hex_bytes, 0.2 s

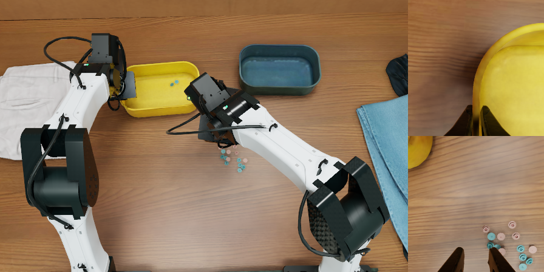R 35 808 316, -4 96 27, 99 7 -11, 19. L -225 854 453, -4 93 38, 99 0 10, 4. Camera 905, 0 94 35, 100 0 0

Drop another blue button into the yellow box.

64D9DE8146DE6989C4CE1800800800800800800FD5
